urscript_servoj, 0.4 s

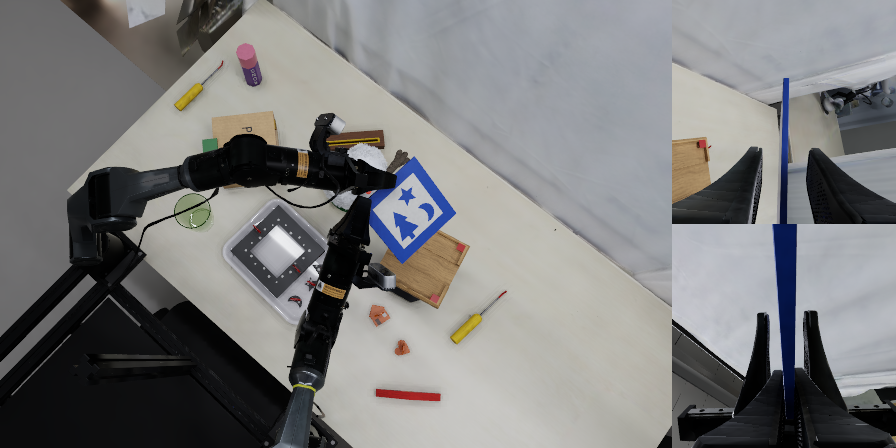R joints 32 80 -45 14 -49 103, 380 -112 416, 88 35 32, 11 50 -86, 4. L joints -42 115 -127 -14 37 -53, 435 -109 425, 62 -71 -34, -11 -51 86, 26. Camera 170 -243 1273, 18 16 -97, 67 -74 0
servoj([0.5597, 1.3959, -0.7793, 0.2445, -0.8605, 1.8012]) # right
rq_move(245) # right
servoj([-0.7264, 2.0040, -2.2126, -0.2518, 0.6392, -0.9175]) # left
rq_move(187) # left

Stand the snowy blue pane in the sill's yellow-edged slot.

rq_move(255) # right
servoj([-0.7332, 2.0134, -2.2256, -0.2423, 0.6428, -0.9236]) # left
rq_move(189) # left
